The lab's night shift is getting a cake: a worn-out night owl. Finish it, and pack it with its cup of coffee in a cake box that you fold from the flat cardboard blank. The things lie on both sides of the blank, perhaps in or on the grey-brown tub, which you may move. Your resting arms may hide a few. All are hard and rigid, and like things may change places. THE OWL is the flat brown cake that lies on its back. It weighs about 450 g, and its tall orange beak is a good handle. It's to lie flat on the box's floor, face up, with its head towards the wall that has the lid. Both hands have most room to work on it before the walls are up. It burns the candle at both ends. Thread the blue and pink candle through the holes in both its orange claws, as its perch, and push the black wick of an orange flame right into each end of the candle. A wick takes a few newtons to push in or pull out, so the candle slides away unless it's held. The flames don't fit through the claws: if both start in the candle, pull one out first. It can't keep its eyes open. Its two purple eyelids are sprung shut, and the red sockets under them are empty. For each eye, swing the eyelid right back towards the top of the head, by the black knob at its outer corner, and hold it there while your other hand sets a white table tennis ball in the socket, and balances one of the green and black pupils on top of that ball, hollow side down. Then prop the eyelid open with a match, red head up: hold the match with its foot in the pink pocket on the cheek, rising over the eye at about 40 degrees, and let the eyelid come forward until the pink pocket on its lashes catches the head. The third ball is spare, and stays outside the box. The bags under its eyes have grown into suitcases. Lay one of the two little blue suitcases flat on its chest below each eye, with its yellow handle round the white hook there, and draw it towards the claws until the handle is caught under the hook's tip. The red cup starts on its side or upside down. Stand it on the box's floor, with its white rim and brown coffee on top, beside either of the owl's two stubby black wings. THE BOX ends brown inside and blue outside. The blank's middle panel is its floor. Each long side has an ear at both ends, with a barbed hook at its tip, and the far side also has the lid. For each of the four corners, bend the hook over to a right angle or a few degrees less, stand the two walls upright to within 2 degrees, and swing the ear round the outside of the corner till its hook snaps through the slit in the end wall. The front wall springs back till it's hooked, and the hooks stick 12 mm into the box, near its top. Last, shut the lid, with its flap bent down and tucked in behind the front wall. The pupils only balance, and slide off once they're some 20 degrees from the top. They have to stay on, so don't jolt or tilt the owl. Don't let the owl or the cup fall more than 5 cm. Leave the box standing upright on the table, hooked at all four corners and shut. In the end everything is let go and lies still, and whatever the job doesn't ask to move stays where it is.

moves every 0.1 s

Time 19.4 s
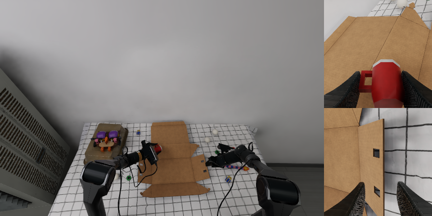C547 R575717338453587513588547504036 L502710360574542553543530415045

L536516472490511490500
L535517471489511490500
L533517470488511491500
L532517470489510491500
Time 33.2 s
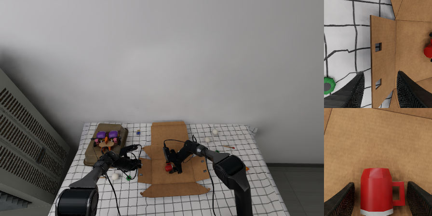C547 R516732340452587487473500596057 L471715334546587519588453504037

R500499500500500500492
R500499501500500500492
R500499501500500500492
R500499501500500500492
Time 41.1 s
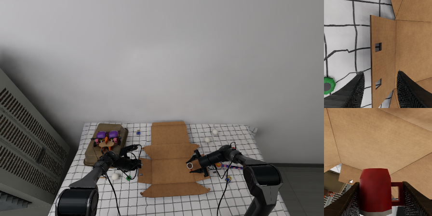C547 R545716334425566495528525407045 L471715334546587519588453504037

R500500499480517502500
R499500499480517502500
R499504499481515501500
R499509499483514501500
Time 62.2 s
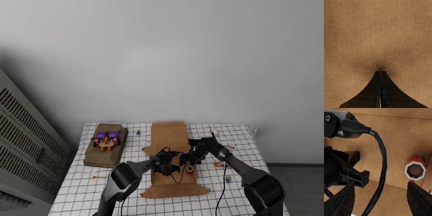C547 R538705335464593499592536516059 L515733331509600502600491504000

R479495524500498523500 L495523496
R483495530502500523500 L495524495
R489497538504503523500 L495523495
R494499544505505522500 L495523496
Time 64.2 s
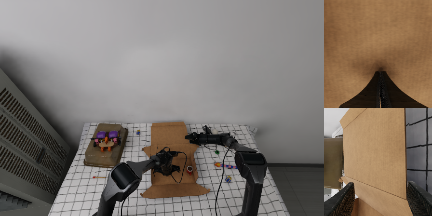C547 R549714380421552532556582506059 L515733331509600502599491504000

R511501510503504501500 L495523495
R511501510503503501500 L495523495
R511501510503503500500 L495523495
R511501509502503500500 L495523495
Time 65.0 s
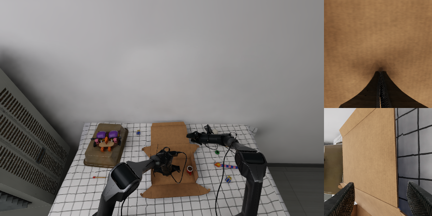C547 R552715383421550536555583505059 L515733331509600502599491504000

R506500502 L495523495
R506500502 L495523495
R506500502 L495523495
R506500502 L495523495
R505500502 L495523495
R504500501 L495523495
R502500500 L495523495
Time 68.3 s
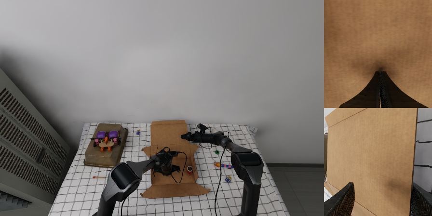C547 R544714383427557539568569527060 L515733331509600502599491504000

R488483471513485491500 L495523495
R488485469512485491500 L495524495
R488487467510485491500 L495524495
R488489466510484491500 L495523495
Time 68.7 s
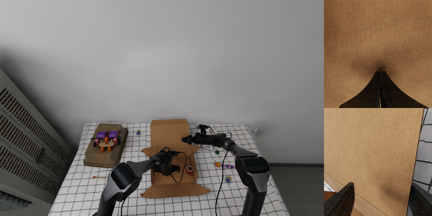C547 R545709376430560539572556542060 L515733331509600502599491504000

R488492464509484491500 L495523495
R487494463508484492500 L495524495
R487496462508484492500 L495523495
R487498460507483492500 L495523495
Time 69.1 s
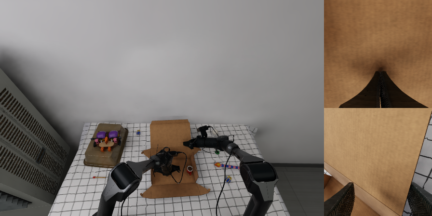C547 R546707369434563540573542555060 L515733331509600502599491504000

R487501459507482492500 L495523495
R487503458507482492500 L495523495
R486505458507481492500 L495523495
R486507459505482493500 L495523495
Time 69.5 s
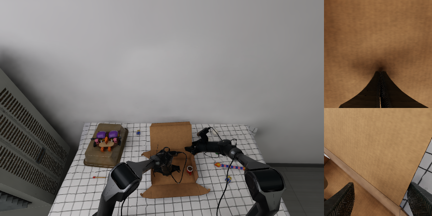C547 R547706362437566540570527566060 L515733331509600502599491504000

R485507464503484495500 L495523495
R483507466500486497500 L495523495
R483507467498487499500 L495523495
R482507468497488500500 L495523495
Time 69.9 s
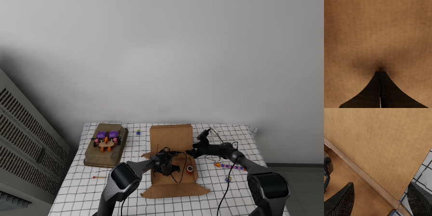C547 R548706358438568540568519571060 L515733331509600502599491504000

R482507470497489501500 L495523495
R482507470496490501500 L495524495
R481507470495490502500 L495523495
R481507470495491502500 L495523495
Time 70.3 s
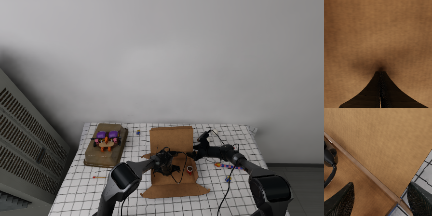C547 R548706355439568540567517572060 L515733331509600502599491504000

R481506470495491503500 L495523495
R481506472495491503500 L495523495
R481506475495491503500 L495523495
R480506477495491503500 L495523495
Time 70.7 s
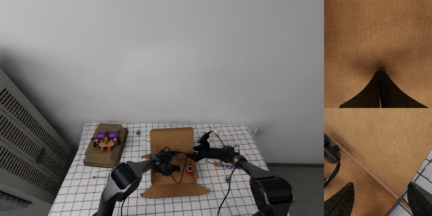C547 R548706353439568541567517572060 L515733331509600502599491504000

R480506477494491503500 L495523495
R480506477494491503500 L495523495
R480506477494490503500 L495523495
R480506477494490503500 L495524495
R480505477494491503500 L495523495
R480505477494491503500 L495523495
R480506477494491503500 L495523495
R480506477494490503500 L495523495
R480506477494490503500 L495523495
R482505487492493505500 L495523495
R484504497490496507500 L495524495
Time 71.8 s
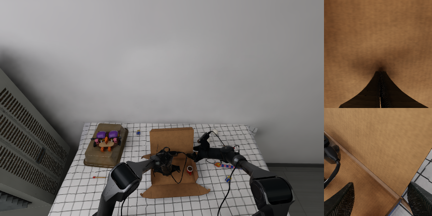C547 R548706354439568540567518572060 L515733331509600502599491504000

R486502506489497508500 L495523495
R489501513489499509500 L495523495
R494499520490502508500 L495523495
R498499524491504507500 L495523495
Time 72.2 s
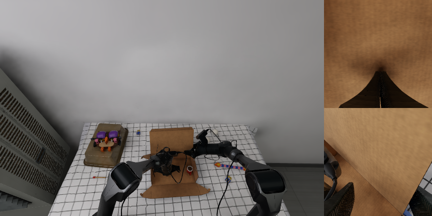C547 R545706359433566534565531569060 L515733331509600502599491504000

R500500518493504504500 L495523495
R499502508495501502500 L495524495
R507495497497499501500 L495523495
R515487491 L495523495
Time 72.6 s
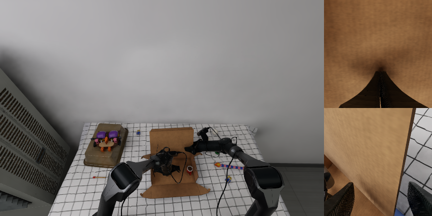C547 R547705361432565534567535566060 L515733331509600502599491504000

R522480488 L495523495
R524477485 L495523495
R515486487 L495524495
R506495491497499500500 L495523495
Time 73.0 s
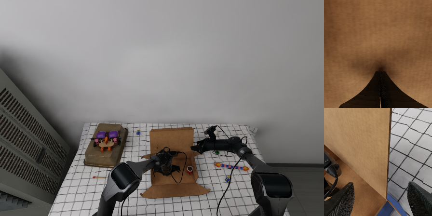C547 R554698359432565535567535566060 L515733331509600502599491504000

R500501494497499500500 L495523495
R499503495 L495523495
R499502496 L495523495
R499502496 L495523495
R499502496 L495523495
R498502496 L495523495
R499501496 L495523495
R499501497 L495523495
R499501497 L495524495
R499502497 L495523495
R499501497 L495523495
R499501497 L495523495
R499502497 L495523495
R499501497 L495523495
R499501497 L495523495
R499501497 L495523495
R499502497 L495524495
R498501497 L495523495
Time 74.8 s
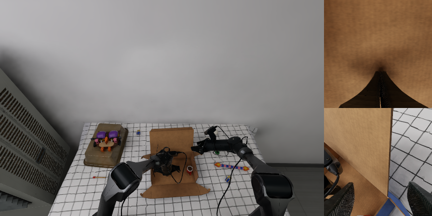C547 R554698358432565534567535566060 L515733331509600502599491504000

R499501497 L495523495
R499501498 L495523495
R499501498 L495523495
R499501498 L495523495
R499501498 L495524495
R499501498 L495523495
L495523495
L495523495
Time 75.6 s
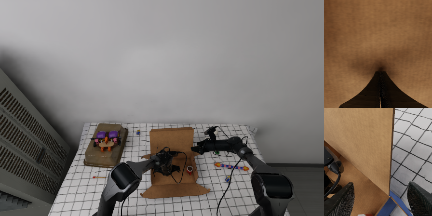C547 R554698358432565533566536566060 L515733331509600502599491504000

L495523495
L495523495
L495523495
R500506495498495495500 L495523495
R500512490496491489500 L495523495
R502516488495489484500 L495523495
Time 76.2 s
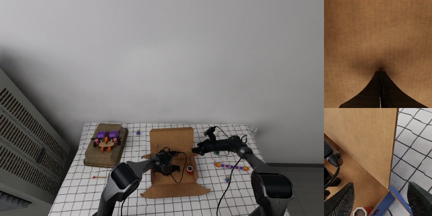C547 R555700356435571528565533568060 L515733331509600502599491504000

R504518487495489482500 L495523495
R509517490496490481500 L495523495
R512516492496491481500 L495524495
R515514496497492480495 L495523495
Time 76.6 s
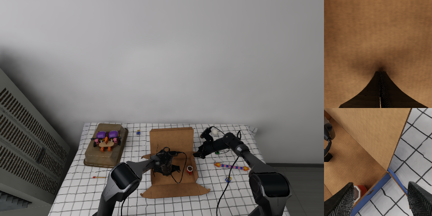C547 R558705352448584517563524574059 L515733331509600502599491504000

R517513497498492479495 L495523495
R518510500499494480492 L495523495
R518508503500495482492 L495523495
R515506504500497485492 L495523495
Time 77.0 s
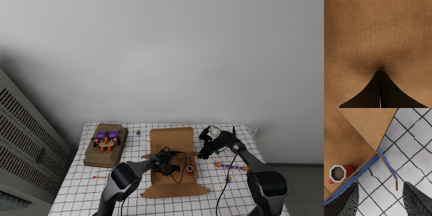C547 R564708351467593512561512578048 L515733331509600502599491504000

R512504505501497488492 L495523495
R509502505501498490492 L495524495
R508501506502498492492 L495524495
R507501506502499492492 L495523495
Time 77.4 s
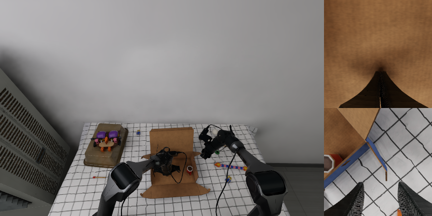C547 R567708352477597512560505580036 L515733331509600502599491504000

R507501506502499492492 L495523495
R505501506501499494492 L495523495
R502501505501499496492 L495523495
R500501503501499498493 L495523495
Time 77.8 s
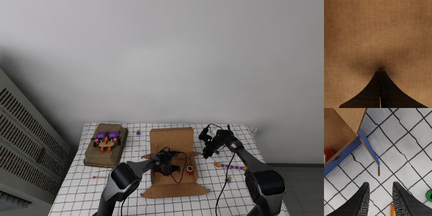C547 R570708352483598512560500580025 L515733331509600502599491504000

R498501503 L495523495
R497501503 L495523495
R498501502 L495523495
R498501502 L495523495
R498501502 L495523495
R498501502 L495523495
R498501502 L495523495
R498501502 L495523495
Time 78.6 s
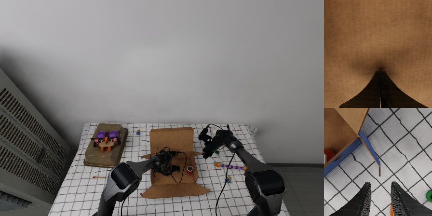C547 R569708352483598512560500580023 L515733331509600502599491504000

R498501502 L495523495
R499500502 L495523495
R499500502 L495524495
R500499502 L495523495
R500499502 L495523495
R500500502 L495523495
R500499502 L495523495
R500499502 L495523495
R500499502 L495523495
R500499502 L495523495
R500499502 L495524495
R500499502 L495523495
L495523495
L495523495
L495523495
L495523495
R498507501 L495523495
R497512502 L495524495
R497511501 L495523495
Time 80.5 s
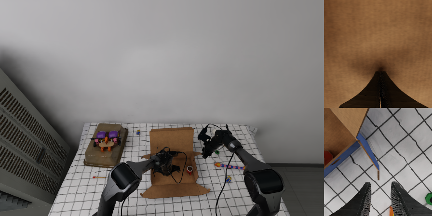C547 R569710354483598513559499580023 L515733331509600502599491504000

R497513500 L495523495
R497514498 L495524495
R497515498 L495523495
R498511497 L495523495
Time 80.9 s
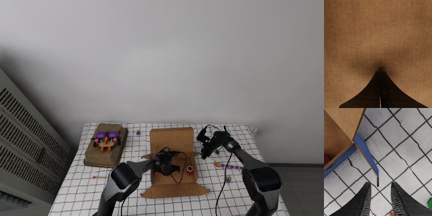C547 R568713354484598513559499580023 L515733331509600502599491504000

R498510498500500501500 L495523495
R498510498 L495523495
R498512498 L495523495
R497512498 L495523495
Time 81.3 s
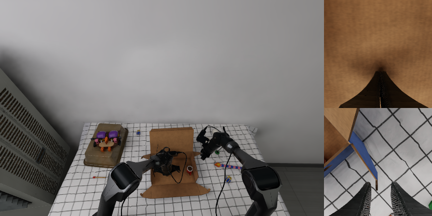C547 R568715354484598514560498580023 L515733331509600502599491504000

R497510497 L495523495
R497507497 L495524495
R497504496 L495523495
R497503496 L495523495
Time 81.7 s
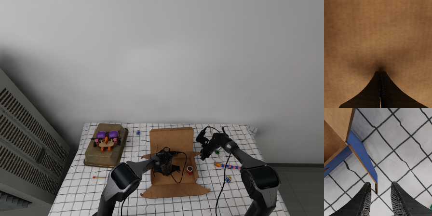C547 R568717355484598514560498580023 L515733331509600502599491504000

R497503496 L495523495
R498503496 L495523495
R498503496 L495523495
R498503497 L495524495
R499502498 L495523495
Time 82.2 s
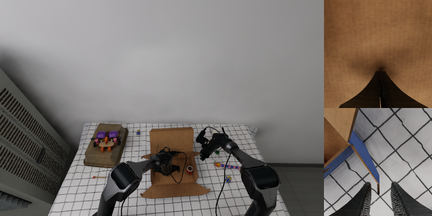C547 R568717354484598514560499580023 L515733331509600502599491504000

R499502498 L495523495
R499502498 L495523495
R499502498 L495523495
R499502498 L495524495
R499501498 L495523495
L495523495
L495523495
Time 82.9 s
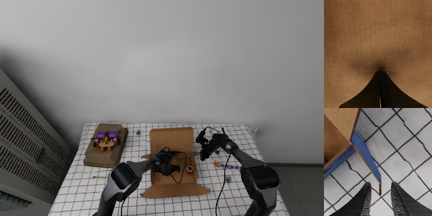C547 R567717354483598513560499580023 L515733331509600502599491504000

L495523495
R500500500501500500477 L495523495
R500500500501500500477 L495524495
R500500500500500500491 L495523495
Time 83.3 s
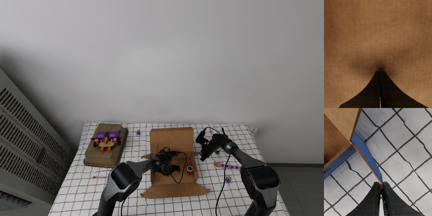C547 R567718354483598513560499580003 L515733331509600502599491504000

L495523495
L495523495
L495523495
R499499499500508500498 L495524495
R499498498500516500498 L495523495
R498498497501522500498 L495523495
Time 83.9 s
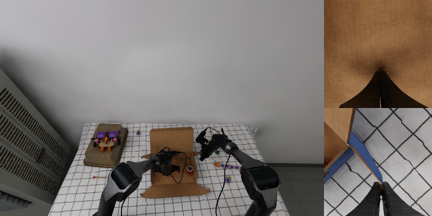C547 R567718354484598515567499574003 L515733331509600502599491504000

R498499496501524501498 L495523495
R498499496501524501498 L495524495
R497498496500524501498 L495524495
R497499497500525501498 L495523495
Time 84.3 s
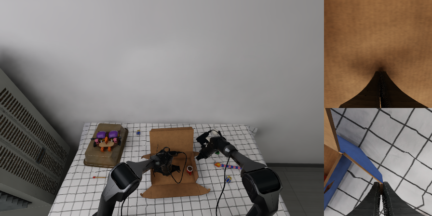C547 R566718352489598518584500554003 L515733331509600502599491504000

R497499496500525501498 L495523495
R497499496500525501498 L495523495
R497499496500525501498 L495523495
R497499496500525501498 L495523495
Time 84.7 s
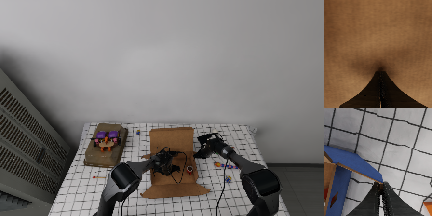C547 R566718352494598521595500530003 L515733331509600502599491504000

R497499495500525501498 L495523495
R497499496500525501498 L495523495
R497499497500525501498 L495523495
R497499497500525501498 L495523495
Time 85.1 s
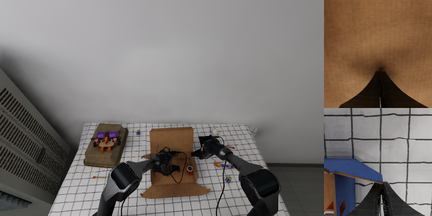C547 R565718351499598522600500504003 L515733331509600502599491504000

R497499497500526501498 L495523495
R497499498500526501498 L495523495
R497499499500527501498 L495523495
R498499501500519501498 L495523495
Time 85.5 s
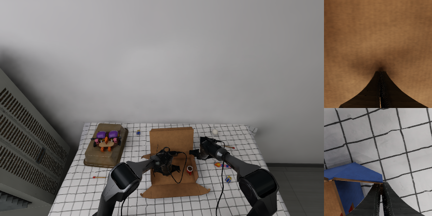C547 R564718350504598521598500479003 L515733331509600502599491504000

R499499501500511500498 L495523495
R500499502500505500498 L495523495
R500499501500504500498 L495523495
R500499501500503500498 L495523495
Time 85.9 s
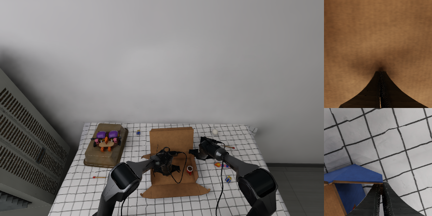C547 R563718349505598521597500474003 L515733331509600502599491504000

L495523495
L495523495
L495523495
R500499502500502500514 L495523495
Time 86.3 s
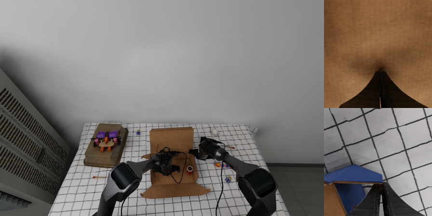C547 R563718349506598521596500473004 L515733331509600502599491504000

R500499501500502500514 L495524495
R500499501500501500510 L495523495
L495523495
R500498501 L495523495
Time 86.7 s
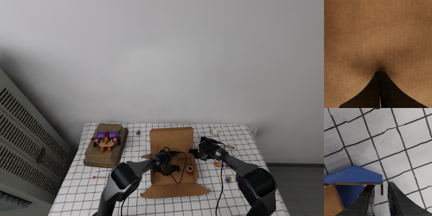C547 R563718350506598521596501471015 L515733331509600502599491504000

L495523495
R500491500 L495523495
R499483498 L495523495
R499478497 L495523495
R499474496 L495523495
R499479497 L495523495
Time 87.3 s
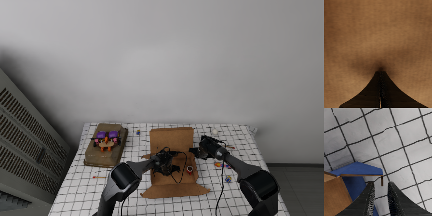C547 R563713349506598520596501471015 L515733331509600502599491504000

R500487499 L495524495
R500492500 L495523495
R500494500 L495523495
R500493501 L495523495
R500494501 L495524495
R500494501 L495524495
R500494501 L495523495
R500494501 L495523495
R500494501 L495523495
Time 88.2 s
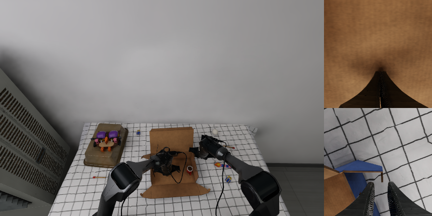C547 R563711348506598521596501470015 L515733331509600502599491504000

R500494501 L495523495
R500496500 L495523495
R500498500 L495523495
L495523495
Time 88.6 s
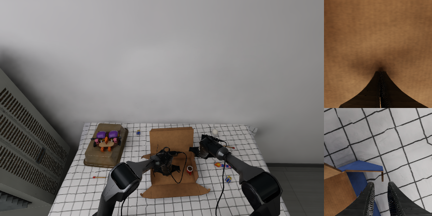C547 R563710349505598521596501471015 L515733331509600502599491504000

L495523495
R499500502502492500540 L495524495
R497500505505485501540 L495523495
R496500506506479501528 L495523495
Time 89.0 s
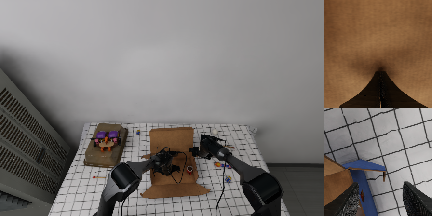C547 R562710349503597524598501481053 L515733331509600502599491504000

R494501507507478501509 L495524495
R494502508508478501500 L495523495
R495502508508478501500 L495523495
R495501508508478501500 L495523495
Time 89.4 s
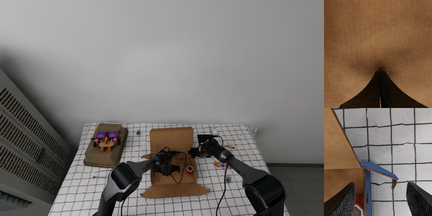C547 R559710351495595531600503507058 L515733331509600502599491504000

R495501508508478501500 L495523495
R495501508508478502500 L495523495
R495501509508478502500 L495524495
R495501509508478501500 L495523495
